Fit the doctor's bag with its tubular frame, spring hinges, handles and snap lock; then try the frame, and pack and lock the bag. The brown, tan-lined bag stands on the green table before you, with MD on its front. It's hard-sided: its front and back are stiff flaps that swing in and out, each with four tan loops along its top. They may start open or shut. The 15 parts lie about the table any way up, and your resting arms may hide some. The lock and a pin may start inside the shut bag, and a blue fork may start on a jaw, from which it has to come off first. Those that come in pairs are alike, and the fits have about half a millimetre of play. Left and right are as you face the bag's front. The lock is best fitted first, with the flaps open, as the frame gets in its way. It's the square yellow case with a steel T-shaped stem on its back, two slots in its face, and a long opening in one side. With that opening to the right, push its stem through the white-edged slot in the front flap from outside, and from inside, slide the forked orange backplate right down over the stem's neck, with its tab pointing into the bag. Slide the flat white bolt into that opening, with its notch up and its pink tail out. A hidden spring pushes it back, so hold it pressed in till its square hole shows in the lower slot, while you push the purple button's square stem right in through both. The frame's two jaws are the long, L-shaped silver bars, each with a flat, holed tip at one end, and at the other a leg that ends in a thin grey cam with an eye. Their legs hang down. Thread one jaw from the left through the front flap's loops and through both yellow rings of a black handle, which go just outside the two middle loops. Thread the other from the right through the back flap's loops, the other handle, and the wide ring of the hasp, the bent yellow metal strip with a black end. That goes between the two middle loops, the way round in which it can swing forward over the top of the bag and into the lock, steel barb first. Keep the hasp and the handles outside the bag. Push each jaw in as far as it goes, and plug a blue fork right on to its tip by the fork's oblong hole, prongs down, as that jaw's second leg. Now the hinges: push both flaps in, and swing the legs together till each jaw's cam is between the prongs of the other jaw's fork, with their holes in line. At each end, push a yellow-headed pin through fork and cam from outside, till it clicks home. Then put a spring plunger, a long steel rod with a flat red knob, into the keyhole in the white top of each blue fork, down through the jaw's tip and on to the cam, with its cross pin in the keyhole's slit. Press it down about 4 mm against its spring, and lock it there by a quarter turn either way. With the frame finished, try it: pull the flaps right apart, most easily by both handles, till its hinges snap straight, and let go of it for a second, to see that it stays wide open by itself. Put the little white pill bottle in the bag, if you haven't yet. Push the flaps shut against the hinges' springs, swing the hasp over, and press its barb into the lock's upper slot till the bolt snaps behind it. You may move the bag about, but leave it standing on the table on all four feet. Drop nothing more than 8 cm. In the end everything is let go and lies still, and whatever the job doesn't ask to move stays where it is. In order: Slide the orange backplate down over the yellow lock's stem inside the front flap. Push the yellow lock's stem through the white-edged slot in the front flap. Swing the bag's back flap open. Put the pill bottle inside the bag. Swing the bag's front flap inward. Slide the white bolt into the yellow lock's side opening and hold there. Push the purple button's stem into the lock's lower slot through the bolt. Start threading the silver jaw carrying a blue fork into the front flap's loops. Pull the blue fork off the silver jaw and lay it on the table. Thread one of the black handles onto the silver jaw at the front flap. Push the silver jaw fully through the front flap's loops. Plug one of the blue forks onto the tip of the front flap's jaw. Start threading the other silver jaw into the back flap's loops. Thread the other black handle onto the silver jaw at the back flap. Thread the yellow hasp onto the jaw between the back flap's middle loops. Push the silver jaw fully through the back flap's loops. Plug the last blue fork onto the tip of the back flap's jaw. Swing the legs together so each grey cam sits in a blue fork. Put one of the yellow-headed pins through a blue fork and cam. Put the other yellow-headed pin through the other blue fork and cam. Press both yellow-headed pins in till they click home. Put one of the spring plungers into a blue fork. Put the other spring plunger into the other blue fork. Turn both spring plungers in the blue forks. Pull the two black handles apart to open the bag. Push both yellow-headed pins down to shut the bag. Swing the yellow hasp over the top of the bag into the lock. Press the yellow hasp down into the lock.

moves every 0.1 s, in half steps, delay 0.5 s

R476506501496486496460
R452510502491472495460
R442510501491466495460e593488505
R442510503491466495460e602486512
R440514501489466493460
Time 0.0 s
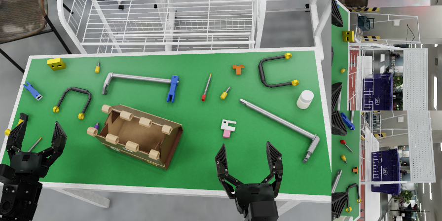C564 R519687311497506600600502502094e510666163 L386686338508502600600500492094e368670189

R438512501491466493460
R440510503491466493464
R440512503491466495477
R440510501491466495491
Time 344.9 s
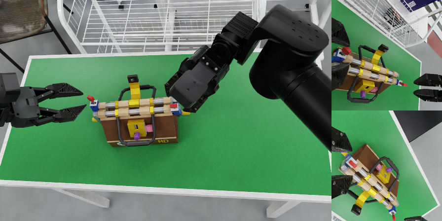C564 R481671330454589499427463558040e556620260 L422672337566567534528520406032e325601254

R494494499518474478500 L501492510493526527500
R494494499518474478500 L499494510495526527500
R496494500518476478500 L499494510495524527500
R496494500518476478500 L499494508493526527500
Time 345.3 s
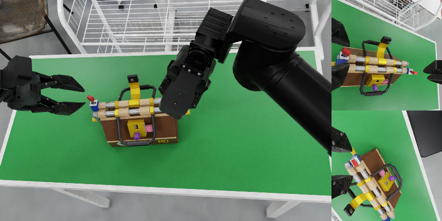C564 R480670330467594503414469541040e553617263 L422671338559578520508519402032e331596263

R496494498517474476500 L501494508493526525500
R494494499517474476500 L499496510495524525500
R494494499518474478500 L499496508495526527500
R496494498511486487500 L501494508493526527500
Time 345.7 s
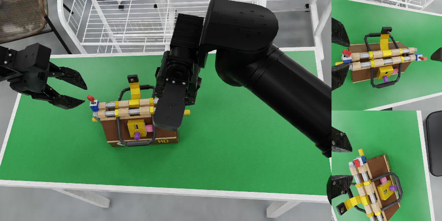C564 R479670330483598512404481519040e550614267 L422670339543590504483512402032e342589273

R498496498e500478502 L501494508493526525500
Re502476500 L499494508493526525500e558500528
R504498502 L499498506493526527500
L505498506496514515500
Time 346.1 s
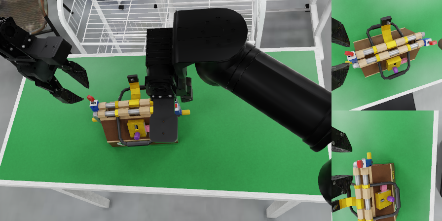C564 R479669330495598522400495502040e547612269 L422670340527596494465504406032e352585280

L502498504
L496500500
hold
hold
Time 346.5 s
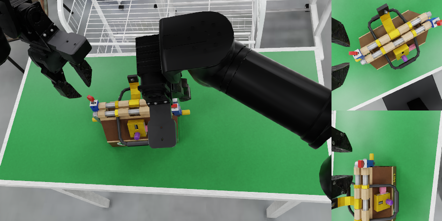C564 R478669330498597524400499497040e547609270 L422669341503599485446489417032e364583286

hold
hold
R500518502500504502500 L498518496
R498532504500506502500 L498534496
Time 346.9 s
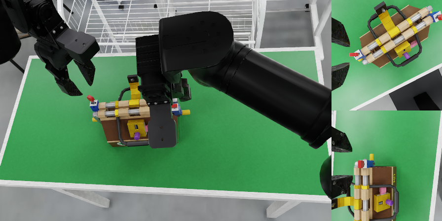C564 R478669330498597524400499498040e547609270 L423668341501599484445488417032e368584288

R500532500 L498532496
R500526500500504500500 L500524498500502502500
R498524502500504502500 L500520500
R500524500500504502500 L502522498
R502518502 L500518498
R500516500500502500500 L500516498
R500512500 L500510500
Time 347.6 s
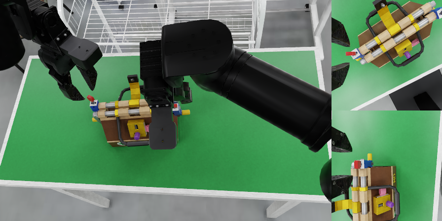C564 R478674331498597525400498502040e547611269 L422674341501599484445487417032e367585288

R500512500500502500500 L500510500
R498514502 L500512500
R498514500500502500500 L500512500498502500500
R500508500 L500506500
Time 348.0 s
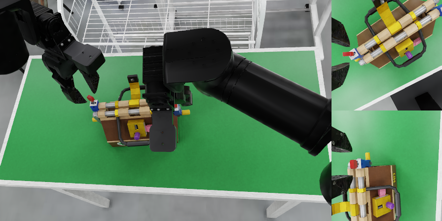C564 R478677331498597525400497504040e547613269 L422677340501599484444487418032e368587289

hold
R500502500500500500460 L500500502502500500468
R500502500500500500460 L500500502502500500468
R500502500500500500469 L500500502500500500477
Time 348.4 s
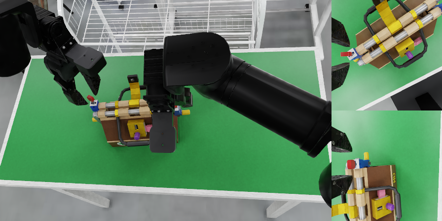C564 R478680332498597525400496505040e547614269 L422679340501599484444487418032e368587289

R500502500500500500483 L500498502500500500493
R500502500500500500483 L500498500500500500493
R500502500500500500483 L500498500500500500493
hold
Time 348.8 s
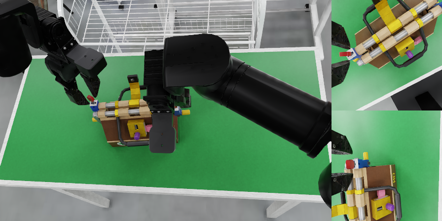C564 R478680332498597525400496506017e547614269 L422680340501599484444487418008e368588289

hold
hold
hold
R498500500498492496490 L500500502500486504493
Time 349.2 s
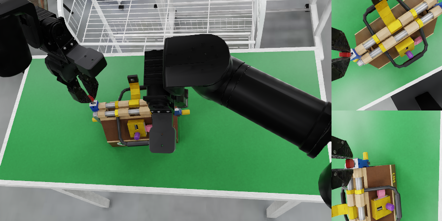C564 R478680332498597525400496506018e547614269 L422680340501599483444487418008e368588289

R498498502497486492490 L500500502501472506493
R498498502497490494490 L500500502501470506493
R500500502 L500500502501470506493
R500504502 L500500502501468506493
R500506502 L500500502501468506493
R500506502 L502500502501468506493
R500508502 L502500502501468506493
R500506500 L502500502499468506493
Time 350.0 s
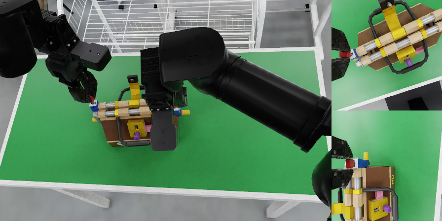C564 R478680332499597523400499500018e545614270 L422680340500599483463484408008e370587290

L502500502499470506493
L502502502500482504493
L502504502e498512502
L500508500e494512501
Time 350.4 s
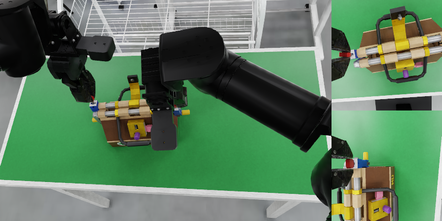C564 R478681332499597523400499500018e545614270 L422680340500599483487483402008e374587291

L500510498
L500510498
L502512498
L502512498
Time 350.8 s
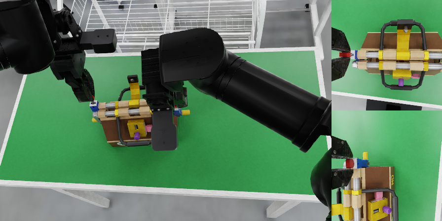C564 R478681332499597523400499499018e545614270 L422680340499599483501483401008e377587291

L500514498
L500510500
L500506500
L500504500
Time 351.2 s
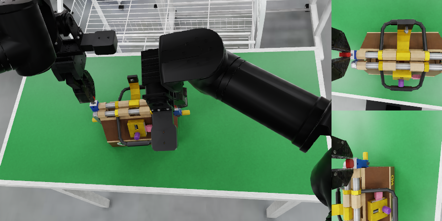C564 R478681332499597523400499499018e545614270 L422681340500599483501483401008e376589292

L500504500
L500504500
L500504500
L500504500
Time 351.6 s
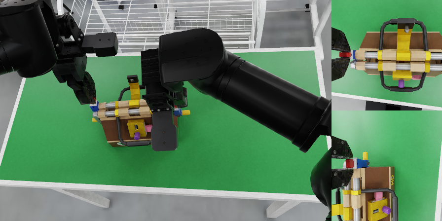C564 R478681332499597523400499499018e545614270 L422682340500599483501483401008e375589292

L500504500
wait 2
R500500500498516504490 L500504500500516496493
R502500500497530508490 L502502500499532494493
R502498500497536510490 L500502500501538494493
R502498500497536510490 L500502498502536496493
R502500500495536511490 L500502498502536496493
R500500498495536511490 L500502498499538494493
R500498498497536510490 L500502498499538494493
R502498498497534510490 L500502500499536494493
R502498498495534511490 L500502500499536494493
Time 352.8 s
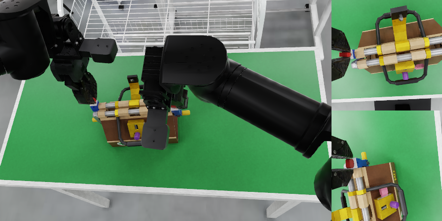C564 R478681332499598522403494523018e547617269 L423682340500599483477483404008e372589291

R502498500495536511490 L500504498501536494493
R502498500495536511490 L500502498502536496493
R502500498497536510490 L500502498500536496493
R502500498497536508490 L500502500499536494493e494524503
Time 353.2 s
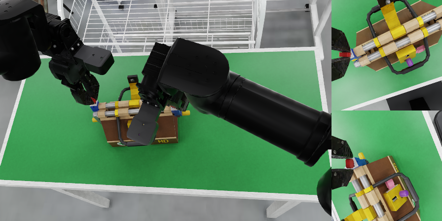C564 R478681332498598520411489545018e548619267 L423682340499599483454485413008e370589290

R502498498499536508490e498498502 L500504500499536494493e494526503
R502498498499536508490e498496502 L500502498499534494493
R502500498499536508490 L500502500499534494493
R502500498499536508490 L500502500499536494493
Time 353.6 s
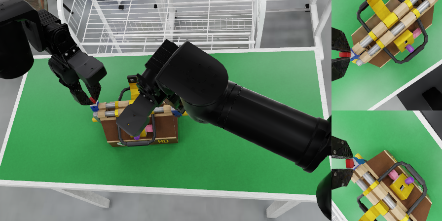C564 R478681332496598518427485566018e548622266 L423682340499599484432488428008e368591290

R502500498499536508490 L500502500499536494493
R500500498499536508490 L500502500499536494493
R502500498499538508490 L500502500499536494493
R502500498499538508490e487494512 L500504500499536494493
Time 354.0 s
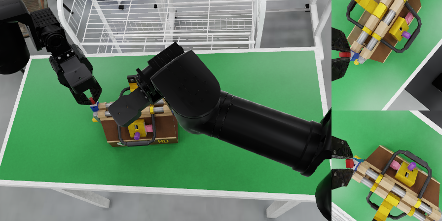C564 R478681332495598519450481585018e548623267 L423682340499599484413491451008e367595290

R502500498499536508490e485492512 L500504500499536494493
R502500498499534508490 L500504500499536494493
R502502498499536508490 L500502500499536494493
R502500498498522504490 L500500500500520496493
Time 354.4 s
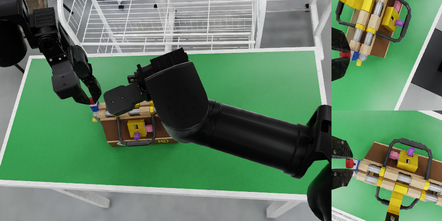C564 R479681332494598520476479595018e545624268 L423682340499599485403496476008e370597291

R502496498498506502490 L500498500
R502496498
hold
hold
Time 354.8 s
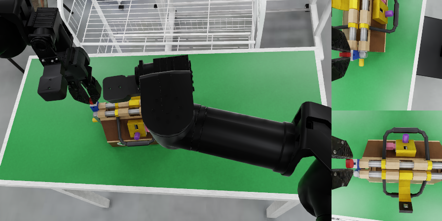C564 R479681332494597522499478598018e542624270 L423682340500599485400499499008e374600293

hold
hold
hold
R500500500500500500514 L500500500500500500514
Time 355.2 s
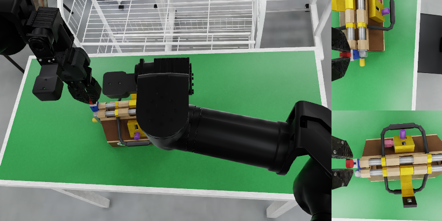C564 R479681332494597522505479598018e541625270 L422682340500599484400501504008e376601293

R498500500500500500514 L500500502500500500514
R498500502500500500513 L500500502500500500512
R498498502500500500506 L500500502500498500505
R498498502
R496496504
R496496504
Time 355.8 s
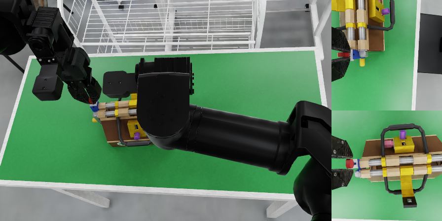C564 R479681331493598521505479598022e541625270 L423682340500599484400501504012e376601293

R496496504
R496496504
R496496504
R496496502
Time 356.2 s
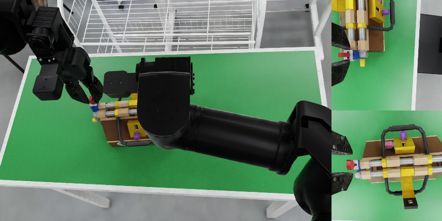C564 R479681331493598520505480598030e541625270 L423682340500599484400501504020e376601293

R496496502
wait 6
R495478489500498504494 L503470506502496500513
R487456475499496510494 L505440511502490498513
R470478465499494522495 L512444515504478496510
R455512461497492530500 L514470513504470496500
R465528462493494523500 L512486503500478496500
R466526466495494523500 L513488505502478496500
R458532465495492527500 L513488509501472494500
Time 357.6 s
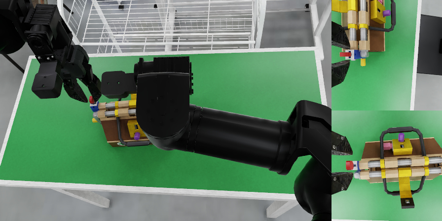C564 R477678330491598520504480598028e542625270 L423678340501599484400501501026e375600293

R466534464495494523500 L513488505502478496500
R466532466495494523500 L513490505502478496500
R459538462495492527500 L517492506501474494500
R468538465495494525500 L513492507502478496500
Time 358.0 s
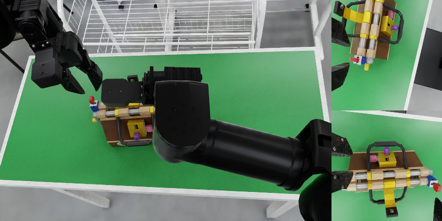C564 R469679323472594518502482598025e545635263 L425672343507599487402504480033e370595291

R486520482495498513500 L515496504502474496500
R500504496 L519496508503466494500e475500491
L519500508503464494500e475502491
L525504507503464492500
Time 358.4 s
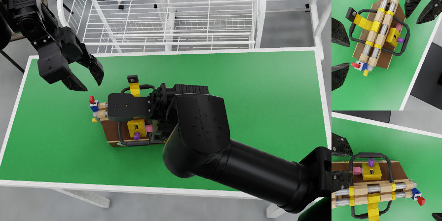C564 R460686315455588513499485599025e546645256 L428670345513599490408508462033e366592289

L523508507503464492500
L521508510503464492500
L521512510501464494500
L521514510501464494500
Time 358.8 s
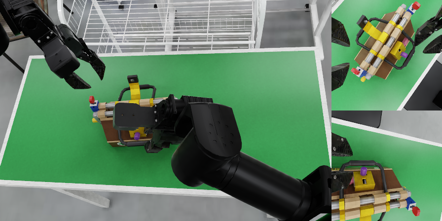C564 R459689313450586511499487599025e546650251 L430669347518598495420512441033e362591288

L521516510503464494500
L521518508503464494500
L523516505503464492500
L523516507501464492500
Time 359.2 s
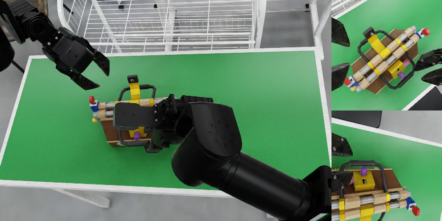C564 R459689313450586511499487599025e546650251 L434672350523597503440517422033e360591287

L523514507501464494500
L525514509503464494500e519530512
L525522509503466494500e522540514
L527532509501468492500
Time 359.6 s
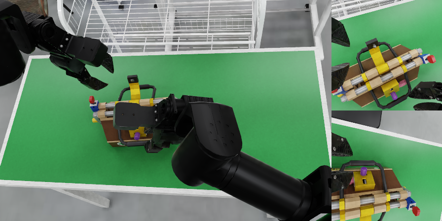C564 R459689313450586511499487599025e546650251 L437675353526596512465521409033e361593288

L519520504500482496500
L510520503
L507522505
L506528503
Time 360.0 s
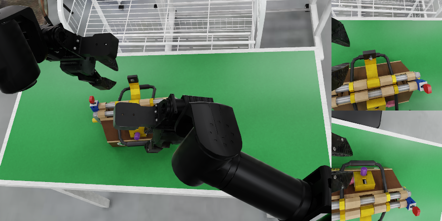C564 R459689313450586511499487599025e546650251 L440678355525594521492524403033e364597289

L506522503
L506518503
L504516504
L504518502
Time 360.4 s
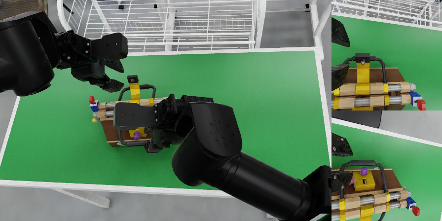C564 R459689313450586511499487599025e546650251 L443683356525594523501524403033e367601291

L506518501
L506514501
L504508502
L502504502
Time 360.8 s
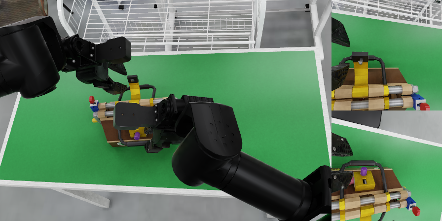C564 R459689313450586511499487599025e546650251 L443687357525594523501524403033e368603291

hold
hold
hold
hold
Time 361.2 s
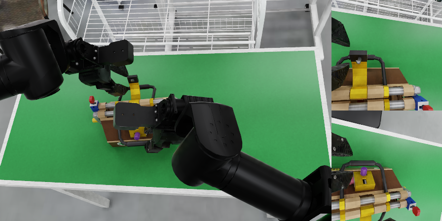C564 R459689313450586511499487599025e546650251 L444689357525594523501524403033e369605292

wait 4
R494518501 L504518502
R490530501 L504532504
R492530499 L502530500
R492524499 L502524502
R492522501 L504520502
R492522499 L502522500498500498500
R494518501 L500518502
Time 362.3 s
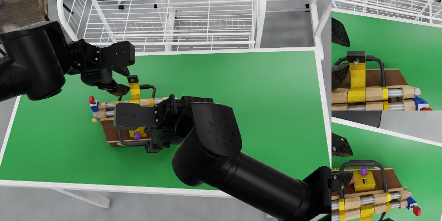C564 R458691313450586511499487599025e546651250 L445693358525594523500524403033e370606292

R494516501 L500516502
R496510500 L502508500
R496510498 L502508500
R494514501 L502512502
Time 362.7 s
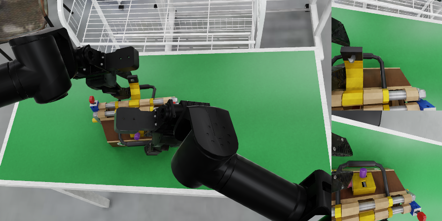C564 R457696313450586511499487599025e545653249 L445697358526594523500524403033e371609292

R496514500 L502512500
R500512500 L500506500
R502508500
R502508500500502498475 L498502500500500500467
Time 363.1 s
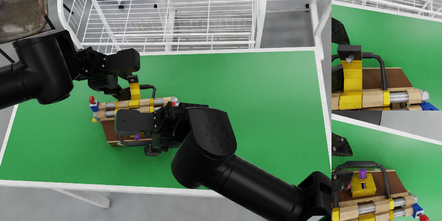C564 R456697314450586511499487599025e544654249 L445699358526594523500523403033e371610292

R502508500500502498475 L498500500500500500467
R502508500500502498483 L498500500500500500476
R502506498498500498490 L498500500500500500488
R502506498498500498490 L498500500500500500488
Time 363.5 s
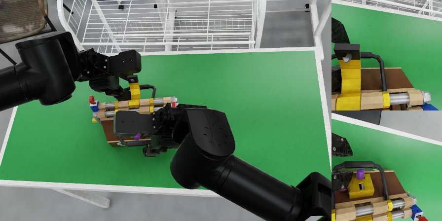C564 R455698314449585511499487599025e544654249 L446701358526594523500523403033e372611292

R502506498500500498490 L498500500500498500488
R502506498
R502506498
R502506498
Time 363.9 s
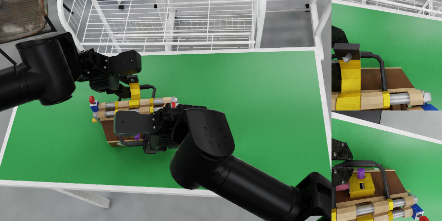C564 R456699314450586511499486599011e544654249 L446701358526594523500523403013e372611292

R502506498
R502506498
R502506498
R502506498
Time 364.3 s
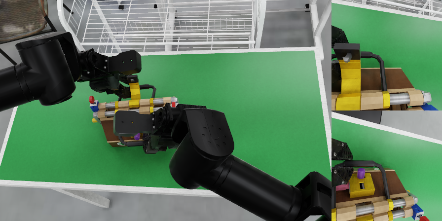C564 R456699314450586511499486599011e544654249 L446701358526594523501523403013e372611292

R502506498
R500498486 L499494512
R499490476 L501488524
R500488466 L500484536
R500492462 L499480544
R499496458 L499484544
R499498456 L499486544
R499502458 L498492538
R498506462 L498494532
R498508468 L499496522
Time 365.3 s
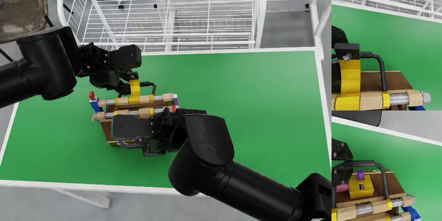C564 R456696310450586513500485599011e545654248 L446699362526594521501522402013e375611293

R499508472 L498496520
R499508472 L498498520
R499508474 L498498518
R499510474 L498498518
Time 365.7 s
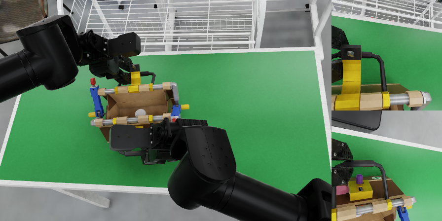C564 R456694305450586513500485599011e547654246 L446698369526594522501522403013e378610294

R497508476 L499498522
R497508474 L499498524
R497510476 L495496523506498501490
R497512476494496501490 L492496519506498501490
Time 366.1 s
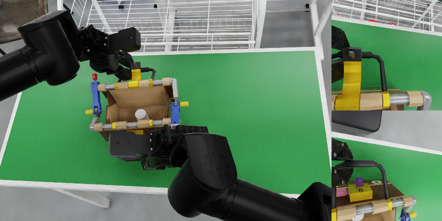C564 R456694301450586513500485599011e547655245 L446698371526594522501522402013e381610294

R497512476494496501490 L492496519506498501490
R497512474492496501490 L492496519506498501490
R497512476492498499490 L492496519506498501490
R497512476492498499490 L492496519506498501490
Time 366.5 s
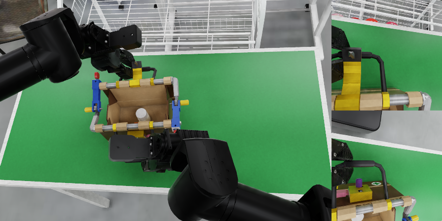C564 R456694301450586515501483599011e548655244 L447698372527594520501520402013e382611294

R497512476492496499490 L492496519506498501490
R497514476492496499490 L492496519506498501490
R497514476492496499490 L492496519506498501490
R495512476492496499490 L492496519506498501490
